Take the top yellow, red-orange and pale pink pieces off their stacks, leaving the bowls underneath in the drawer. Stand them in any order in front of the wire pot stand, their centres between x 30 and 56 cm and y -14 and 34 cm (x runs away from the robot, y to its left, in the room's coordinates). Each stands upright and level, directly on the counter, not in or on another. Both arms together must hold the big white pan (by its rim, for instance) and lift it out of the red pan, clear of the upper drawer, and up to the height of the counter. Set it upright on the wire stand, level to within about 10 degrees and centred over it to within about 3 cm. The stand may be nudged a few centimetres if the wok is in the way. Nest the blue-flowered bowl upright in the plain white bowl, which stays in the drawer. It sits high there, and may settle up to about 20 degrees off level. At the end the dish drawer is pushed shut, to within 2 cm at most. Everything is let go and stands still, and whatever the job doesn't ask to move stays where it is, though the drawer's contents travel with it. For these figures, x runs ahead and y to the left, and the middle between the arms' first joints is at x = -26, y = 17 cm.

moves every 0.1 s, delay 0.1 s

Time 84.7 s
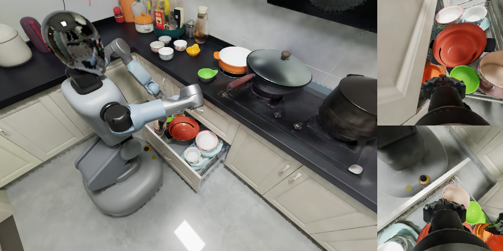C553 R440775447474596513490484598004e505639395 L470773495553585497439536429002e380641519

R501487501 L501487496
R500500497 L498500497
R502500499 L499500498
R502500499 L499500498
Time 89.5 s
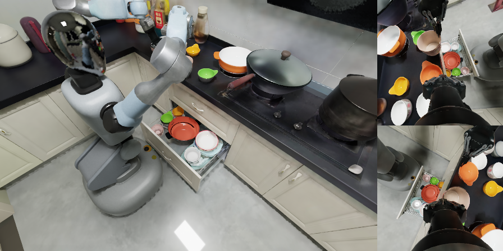C553 R487652472499597524537478590004e486575367 L462653506543589487420531449002e345581501

R516505525499504502497 L527502519
R517507527498504502497 L530504522
R512504519499503501497e494500523 L521502516
R508509512499502502497e495499516 L513509510
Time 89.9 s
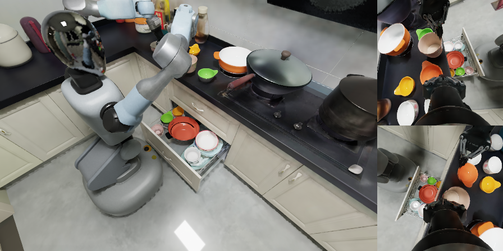C553 R492654481497597523542481589004e486577375 L471654512543589487420531449002e353583503

R507513508 L509514507499500501499
R506515506498501501497 L507516505
R503512505 L506512505499499501499
R502510505499500501497 L505510505499499501499
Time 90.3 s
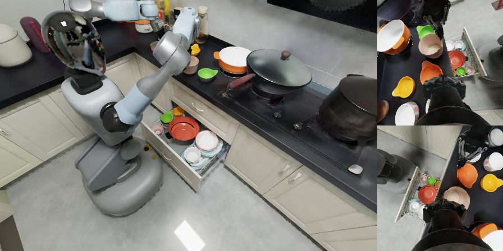C553 R495659483496598521543483589004e486577380 L474659514542590486420530448002e358585504

R502508504 L505509504
R502507504499500501497 L504507503499500501499
R501506503 L503506503
R501505503e496499506 L503505503
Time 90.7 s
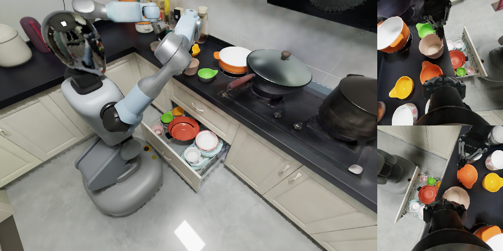C553 R495662484494598520543485589004e486579382 L475662515541590484419528448002e360586505

R501505502499500501497e496498505 L503505503
R502504502 L504505503500500501499
R502504502 L503504503
R500503502 L502503502
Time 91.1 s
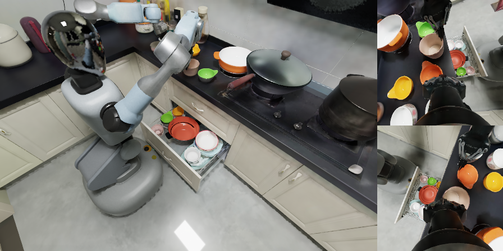C553 R496663484493598519544486589004e486579384 L476664515540590484419527448002e362586505

R500501502 L501501502
hold
hold
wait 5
R500500500500500500531 L500500500500500500515
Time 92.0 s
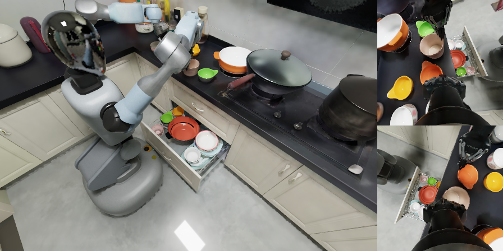C553 R496664485493598519543486589004e486579384 L476664516540590484419527448002e362586505

R500500500500500500531 L500500500500500500515
R501484497503504501525 L492484501499499500512
R502468495505507502508 L484468503
R505464489507508502500 L482478494497496496500
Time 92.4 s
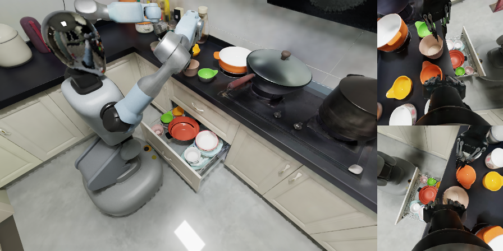C553 R496658484493597522548483586034e486578380 L473659516539590483419525447015e359586505

R504472484507508503500 L483500480494494495500
R504476480507508503500 L478517468491494496500
R501484487504505502500 L486511477494497497500
R502492482504504501500e498495471 L486512478495497498500
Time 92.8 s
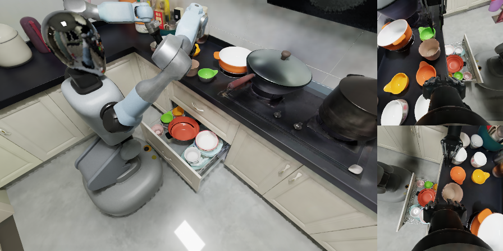C553 R498648478493595532557478579034e486575366 L466661509547586479426525438015e346588506

R504498473505506502500e500497459 L486515474494495497500
R508497465506509503500 L481519469492494497500
R503500475504506502500 L486514477494497498500e476516505
R502500476504505502500 L488515477495498498500e480516504
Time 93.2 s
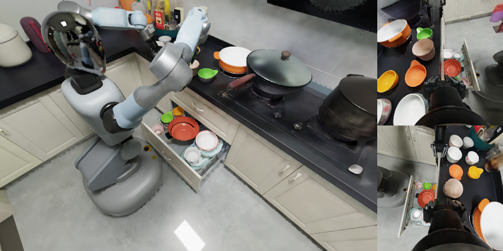C553 R501647469494592540565473571034e486576351 L461666500551582475431522431015e336593508

R504499471505506502500 L489518474494496498500
R507497466506508503500e497510451 L485523468492495499500
R503499477504505502500e493503468 L489517477495497499500
R503499477504505502500 L489519478495498500500
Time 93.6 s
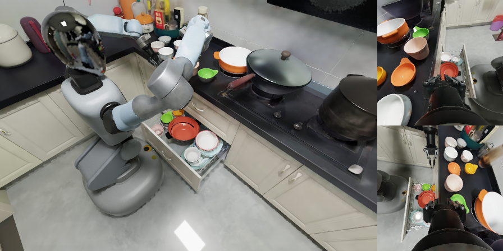C553 R503646458495588547572470563034e486580335 L457673491555579472436518425015e329599509

R505498471506507502500 L490522476494497500500
R507497467507508503500 L487528472493497501500
R502499477504505502500e491509470 L491520479495498501500e495503499
R499500490e489496489 L491520479495499501500e497502499
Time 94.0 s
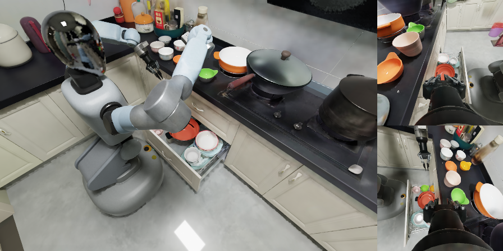C553 R505645448497584554579468553034e484584322 L453681483556576468440512421015e325604510

R499501497 L491522478494498501500
L489527472493497501500
L492520480495498501500
Re491489502 L492520478494499501500
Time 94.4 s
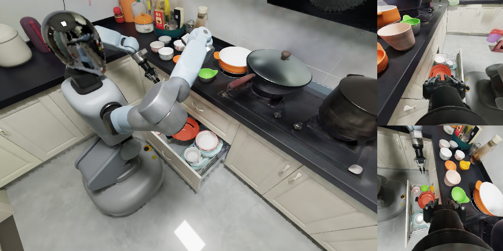C553 R505645447498584554579468553034e482583320 L450690475556575465442505419015e324607511

Re489487503 L493523478494498500500
L488528472493497502500
L491519479495498501500e501504502
L492519479495499501500
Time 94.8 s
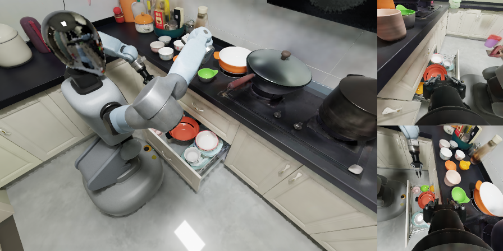C553 R505645447498584554579468553034e479580321 L447698468557572461445499416015e324611513

Re492491503 L491523478494498501500
Re491490503 L489527472492498502500
L491519479494498501500
L491520480495498501500
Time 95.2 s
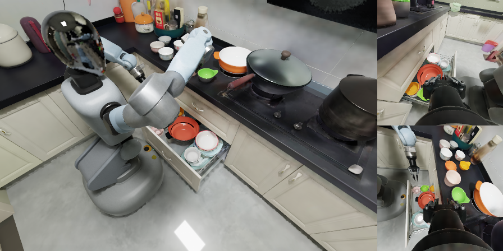C553 R505645447498584554579468553034e477578322 L445707460558570457448491415015e325614514

L492523477494497501500
L489528472493498502500
Re493493503 L491519479495499502500e504514505
Re492492503 L491519480496499501500e504515505
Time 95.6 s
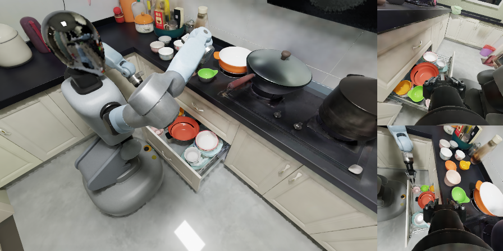C553 R504645448497584554579468553034e477577322 L441716452558567454451484414015e328618517

L493521477496498500500
L488526472495499502500
L490518479496500502500
L491518480
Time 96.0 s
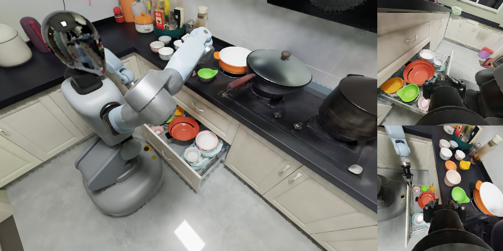C553 R505645447498584554579468553034e475576323 L439724445558565452453479414015e333624519

L491522476500501500500
Re495495502 L487526470499502502500
Re494494503 L490518478
L491517479501503501500e514515504
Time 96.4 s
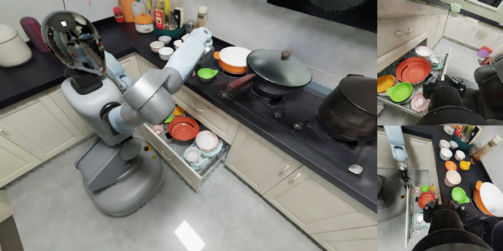C553 R505645447498584554579468553034e474575323 L435732436557566451452479415015e340629521

L490520476503504501500e520518505
L488523470503504501500
L492515478502503501500
L492516478502503501500
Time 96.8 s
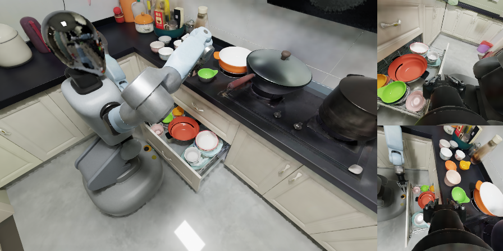C553 R505645447498584554579468553034e474574323 L431741428554569452448482416015e349635523

L492521477505504500500
L488525472505505500500
L492516480503503500500
L494520487504500500500
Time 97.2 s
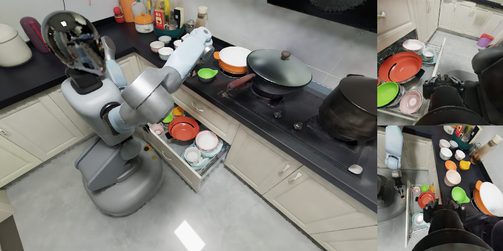C553 R505645447498584554579468553034e474574323 L428749419552572454444488418015e359644522

L497529491507499498500
Re496496502 L494535488507499498500
Re496496502 L497536495507497498500
L501537501507496498500e529530489
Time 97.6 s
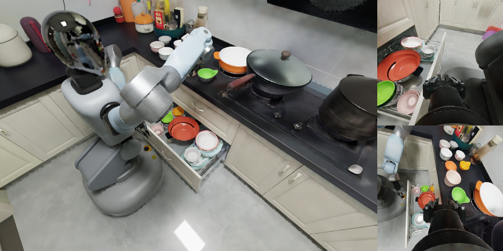C553 R505645447498584554579468553034e473574323 L427762417556574463446499416015e368655520

L502527503505497498500e531516490
L506513509502497499500
L512504517501495499500
L521499525501494498500e507486502
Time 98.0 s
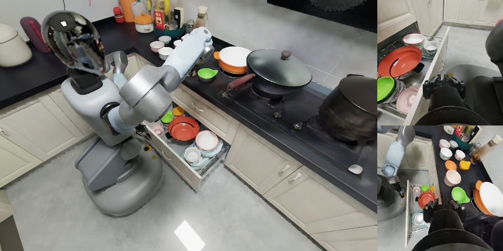C553 R505645447498584554579468553034e473573324 L430769419560574469451503413015e375660518

L526497529500494498500e509481502
L522498526501496498500
L525498532502495497500
L534496543503493496500
